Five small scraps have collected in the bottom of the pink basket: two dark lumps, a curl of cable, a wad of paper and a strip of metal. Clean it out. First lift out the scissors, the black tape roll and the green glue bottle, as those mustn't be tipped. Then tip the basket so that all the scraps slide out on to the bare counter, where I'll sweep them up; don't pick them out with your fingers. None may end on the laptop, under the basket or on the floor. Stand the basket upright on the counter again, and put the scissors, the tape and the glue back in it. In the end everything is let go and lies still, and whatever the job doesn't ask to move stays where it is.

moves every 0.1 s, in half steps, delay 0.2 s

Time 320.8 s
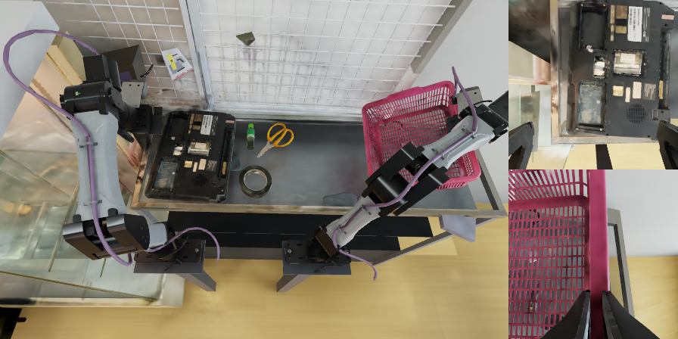C562 R657662374542569559589456488008 L431651366502589546600499497090

R405554499508504544493
R406556502509502542493
R406556502509502542493
R408554502509502540493
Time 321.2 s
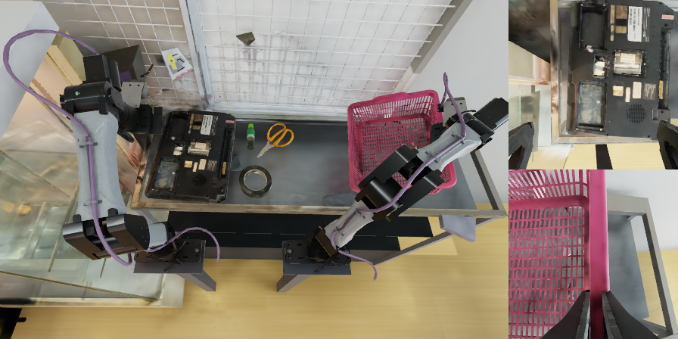C562 R646672373533574559594471485008 L431651366502589546600499497090

R412548503509504538493
R412550505509502538493
R414556505511502541493
R422548503509502538493
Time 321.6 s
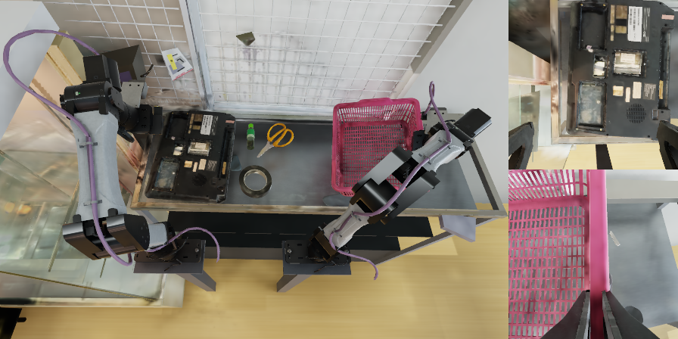C562 R636681373524576561597483483008 L431651366502589546600499497090

R424552503508502538493
R430546506508502536493
R432544504508502534493
R438540503507500532493
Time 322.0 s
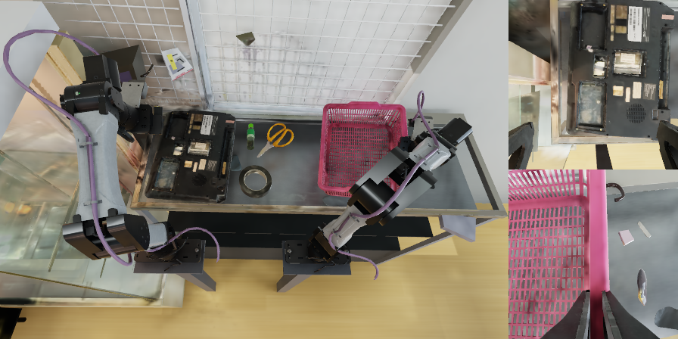C562 R629691374517576562598494480008 L431651366502589546600499497090

R449534501505500527493
R459530501504498523493
R462528499502498523493
R464528498500498520493
